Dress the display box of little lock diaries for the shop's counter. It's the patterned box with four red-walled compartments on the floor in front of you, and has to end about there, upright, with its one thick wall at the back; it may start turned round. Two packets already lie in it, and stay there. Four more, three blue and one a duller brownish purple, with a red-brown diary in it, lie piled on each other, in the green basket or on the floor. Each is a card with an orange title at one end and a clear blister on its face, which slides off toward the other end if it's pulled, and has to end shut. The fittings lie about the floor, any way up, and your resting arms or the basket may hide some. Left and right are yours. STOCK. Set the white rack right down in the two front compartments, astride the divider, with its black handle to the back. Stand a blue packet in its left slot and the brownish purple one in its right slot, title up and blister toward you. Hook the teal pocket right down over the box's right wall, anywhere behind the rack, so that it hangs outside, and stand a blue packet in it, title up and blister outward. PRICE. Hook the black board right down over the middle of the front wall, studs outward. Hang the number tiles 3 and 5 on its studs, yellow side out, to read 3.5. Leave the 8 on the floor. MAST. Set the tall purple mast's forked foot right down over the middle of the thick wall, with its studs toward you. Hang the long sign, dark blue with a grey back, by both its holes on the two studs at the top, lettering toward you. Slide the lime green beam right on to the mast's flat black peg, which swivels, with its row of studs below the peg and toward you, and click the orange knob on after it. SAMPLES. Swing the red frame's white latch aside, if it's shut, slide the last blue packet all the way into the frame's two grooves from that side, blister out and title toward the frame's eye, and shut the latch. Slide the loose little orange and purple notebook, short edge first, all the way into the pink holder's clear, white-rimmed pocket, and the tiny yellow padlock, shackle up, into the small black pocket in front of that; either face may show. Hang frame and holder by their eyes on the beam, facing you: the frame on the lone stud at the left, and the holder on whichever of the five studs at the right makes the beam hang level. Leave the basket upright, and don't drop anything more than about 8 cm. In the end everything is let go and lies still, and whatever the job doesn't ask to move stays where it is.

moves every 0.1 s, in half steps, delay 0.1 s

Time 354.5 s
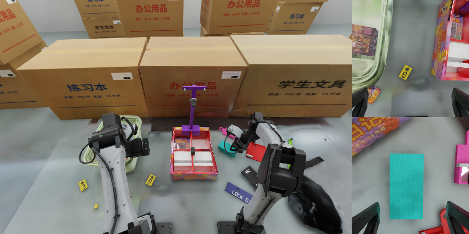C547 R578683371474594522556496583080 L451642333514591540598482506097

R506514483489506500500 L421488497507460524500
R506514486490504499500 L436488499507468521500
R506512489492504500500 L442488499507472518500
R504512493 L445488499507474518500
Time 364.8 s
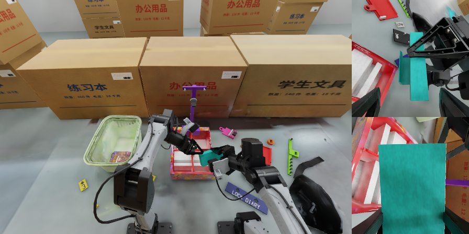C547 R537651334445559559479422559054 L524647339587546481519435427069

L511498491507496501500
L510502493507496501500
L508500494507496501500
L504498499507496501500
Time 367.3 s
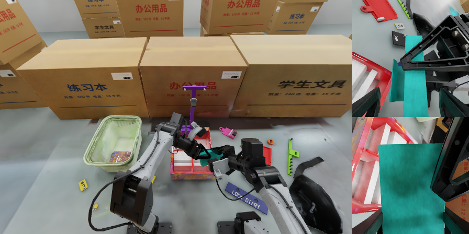C547 R537651334445559559479422559054 L532651337586547483520437425068

L507502501
L503496503
L501494504
L501494501
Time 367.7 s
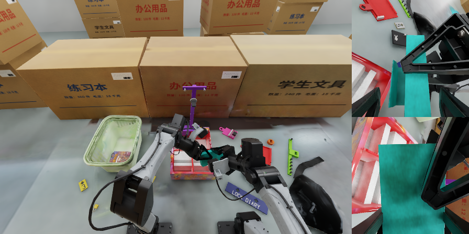C547 R537651334445559559479422559054 L533652337586548483520437425068

L501496501
hold
hold
hold
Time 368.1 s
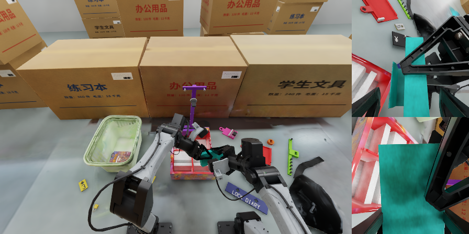C547 R537651334445559559479422559054 L533651337587547484520437425068

hold
L497504497
L494506494
L494504494
L496500499
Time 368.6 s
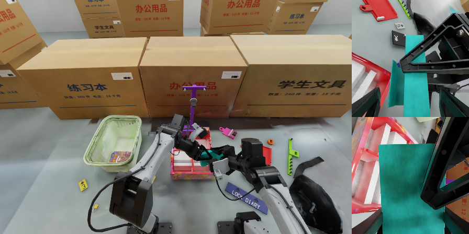C547 R537651334445559559479422559054 L533652336586547484521437425068

hold
hold
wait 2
L499500501500500500460
L499500501500500500460
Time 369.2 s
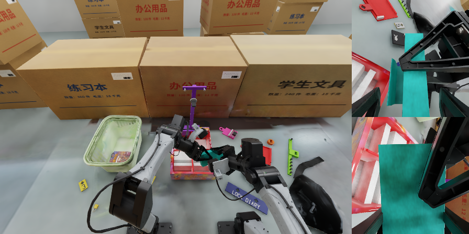C547 R537651334445559559479422559054 L533652336586547484520437425049

L499500501500500500479
L501496499497500497489
L501496499497500497489
L503496497497502497489
L503496497
L503496497
L503496497
L501496499
L501496499
L503496497
L503496497
L501496499
L501496499
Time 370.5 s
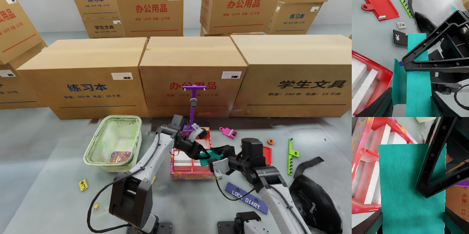C547 R537651334445559559479422559054 L532653337586548484521438425040

L503496497
L503496497
L501496499
L501496499
L503496497
L503496497
L501496499
hold
L501496499
L501496499
L501496499
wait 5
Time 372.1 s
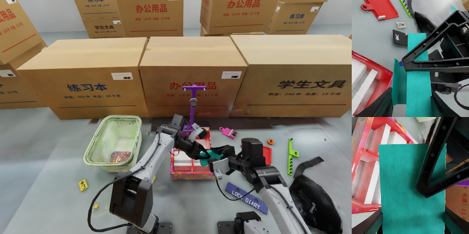C547 R537651334445559559479422559054 L533653337586548484521438425040

R497506492496498501514
R494512483490496501513
R507502473489498503510
R518490462490498504500 L494516511507494510490
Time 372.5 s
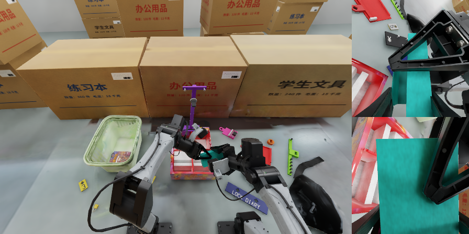C547 R537651334445560558479423560066 L534650334589541479515433427040

R525476455492498503500 L493522516510494513490
R527468450494496503500 L492524517510492513490
R521468453497494503500 L490524516509492514490
R518472459499494501500 L490524513506494514490
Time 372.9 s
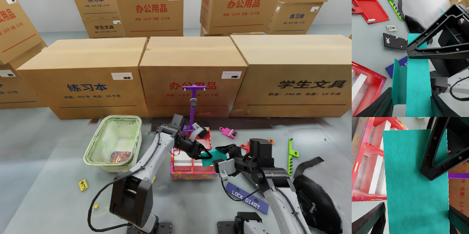C547 R543646331448560561481422560066 L534650335589542481515435426040

R508480466500492503500 L492522506504494513490
R501482470500492503500 L492516503503496511490
R494488475499492504500 L494512500501496507490
R491490480497492506500 L496502501
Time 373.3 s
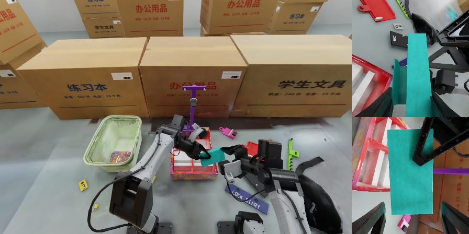C547 R546644329449560561479422559066 L533652336587547484520437425040

R490492482499494507500
R490492484499494507500
R490492484500494506500
R491494486497496506500
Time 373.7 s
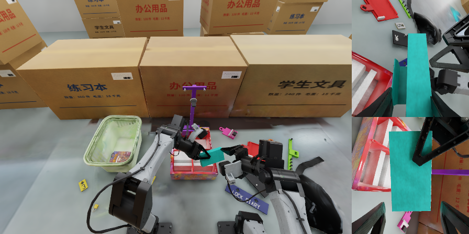C547 R546643328448560561479422559066 L533652336587548484521437425040

R493494487499496504500
R494494492
R496498496
hold
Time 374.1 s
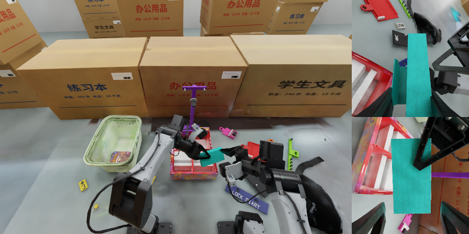C547 R545643326446560559479422559066 L533652336587548484521437425040

hold
hold
R516494501494516506500 L507502521504492513490
R530486501489530511500 L514508542510482524490
R541482501483544517506 L520512565517472534490
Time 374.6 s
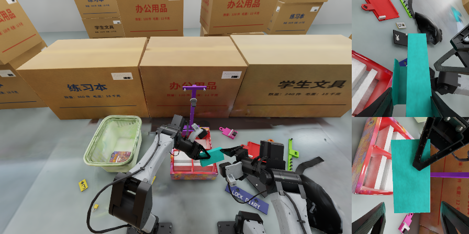C547 R546642327448559561484423561066 L533653337585551487525438425040

R545482500479550518506 L526516579521466535490
R549488499477554520507 L527522586521458535490
R555490499476556518500 L527528595521452535490
R559492500477558520505 L528532596523448534490
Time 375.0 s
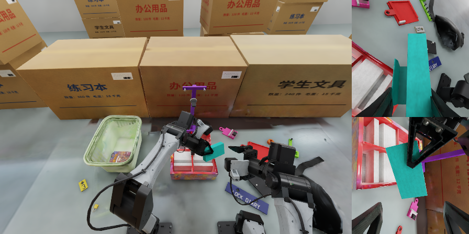C547 R553637326457559569506426567075 L536653345576565504545451425040

R559494500477558520500 L531530599524446530490
R559494500480558520506 L530526598525442525490
R561494498482558518505 L531522599528440523490
R564492498483558520506 L530518598528440520490
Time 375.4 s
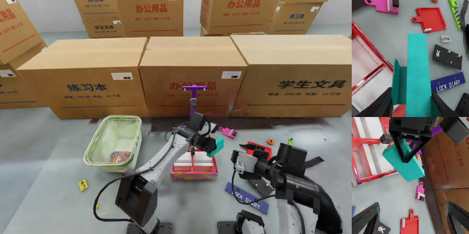C547 R561634327470561573531433568082 L540658354563574525567466434040

R564492498484558518500 L531516596531438517490
R565494497484558518506 L528516593530436516490
R565498497484558521505 L527516589531436514490
R569500498484560521506 L523516585531436514490
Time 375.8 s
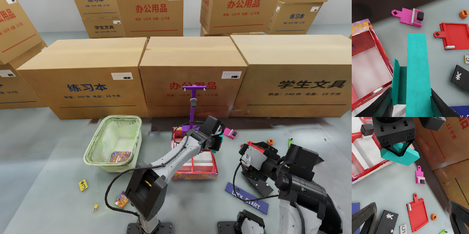C547 R570631327485563576554441559089 L545662362547576546584479449040

R569502498484558521500 L519516581533436513490
R568500497484558521506 L514518576533436513490
R569500496486560523505 L511518574533434513490
R571502494486560523500 L507520566533440513490
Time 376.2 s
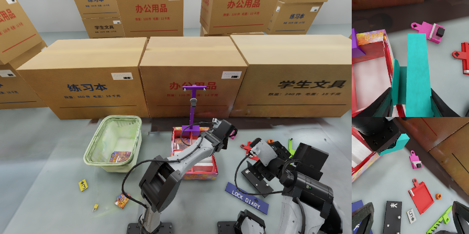C547 R579630327498566575574451545097 L549666369527573563595490470040

R572504493486560523500 L503520559531444511490
R571504491487560521500 L489530545524458510490
R568504491487558521500 L482536535518470507490
R566504490487558521500 L482528524514480506490
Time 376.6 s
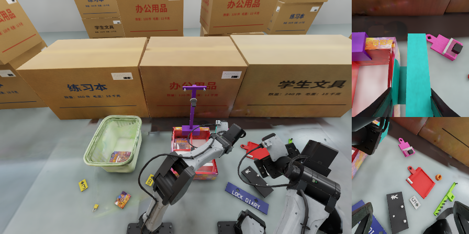C547 R589630326509571570589463526097 L549670373512568573599496488040

R568504489487560521500 L486522520511486506490
R566506487486560523500 L489516517508488506490
R565508486487560524500 L492514517508490506490
R562508486489560523500 L490516516507490507490
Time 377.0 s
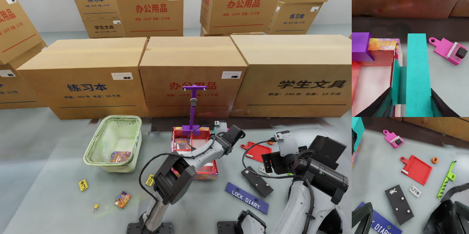C547 R598629325517576562597475504097 L549671374511566574599496490040

R559508483487560521500 L490516516507492507490
R557508483487560521500 L492518511506492506490
R555506482487560521500 L493514507504494504490
R554506483489560520500 L494508503
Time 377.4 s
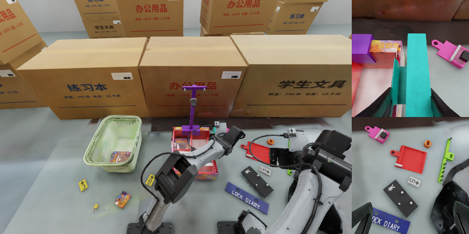C547 R606631325522582552597487480097 L548672375507564576600498493040

R551508486489560520500 L497502503
R538508487490546513500
R535506487492544511500
R534506486492540511500
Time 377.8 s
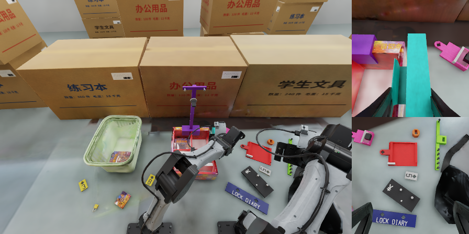C547 R611631324524587544591495459097 L547672375505563577600499494040

R534504489490540510500
R530506490492532506500
R527508490492530506500
R525504491494532506500
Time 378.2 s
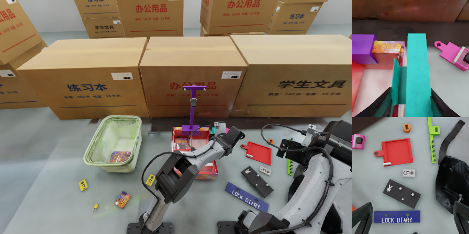C547 R614632323525589538585499447097 L547672375505563577600499494040

R531502494493534507500
R528504494494530506500
R523506494494522503500
R517506491494516500500
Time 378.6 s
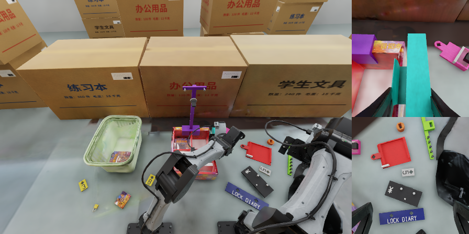C547 R616632323524591535578503438097 L547672375505563577600499494040

R516504493494512497500
R516504493496510496500
R517504494496508496500
R514504497496506496500
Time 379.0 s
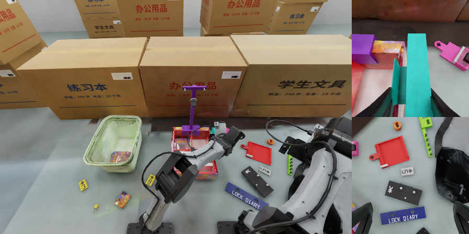C547 R617632322525591533576503435097 L547672375505563577600499494040

R510504499497504497500
R508502500
R504500501
hold
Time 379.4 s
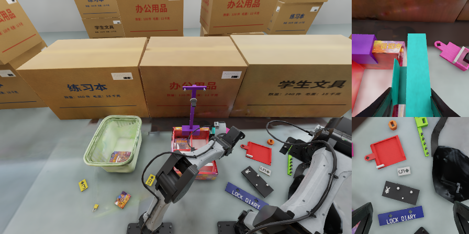C547 R618632322526591531575501434097 L547672375505563577600499494040

hold
hold
hold
hold
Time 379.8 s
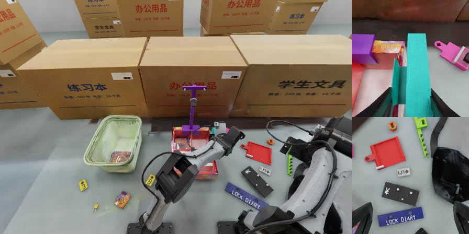C547 R618632322527591532575501434097 L547672375505564577600499494040

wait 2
L497500500
L493502501
L487502501
L486504500
L483504500
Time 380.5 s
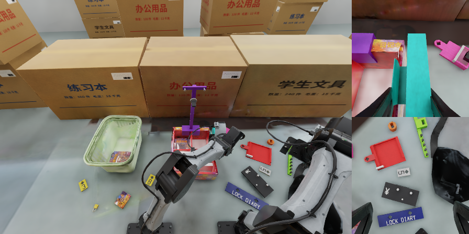C547 R618632322527591531575501434097 L548673375506564577600498494040

L500500500
L500500500500500500490
hold
hold
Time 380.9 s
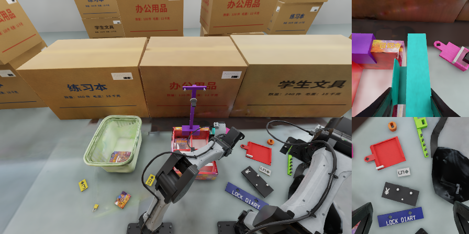C547 R618632322527591531575501434097 L548673376506563577600498494040

L487504499499500504490
L475510497497498508490
L479502496497500508490
L482492496497500506490
L489488497
L494482497500500503490
L493490499
L494496500
L494502500
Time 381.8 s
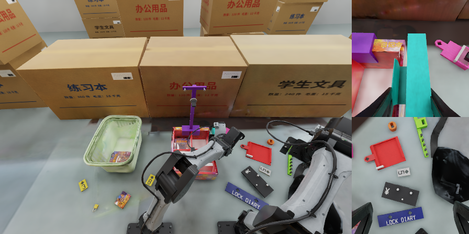C547 R618632322527591531575501434097 L547673375505564577600499494040

L494502500
L494502500
L494502497
L493502499
L493502499
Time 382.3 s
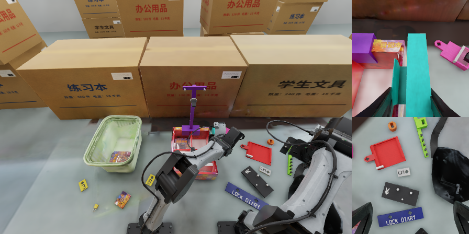C547 R618632322527591531575501434097 L547673376506563577600498494040

L494502497
L493502496
L493502496
L493502496
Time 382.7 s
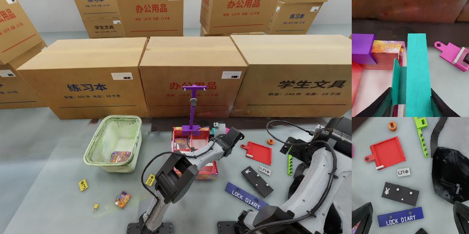C547 R618632322527591531575501434097 L547673376506562578600498494040

L494502497
L494502497
L494502497
L494502497
L496502496
L496502496
L497502497
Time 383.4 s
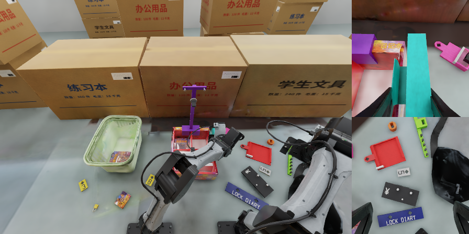C547 R618632322527591531575501434097 L547673375506563578600499494040

hold
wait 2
L494500503
L490500504
L484502504
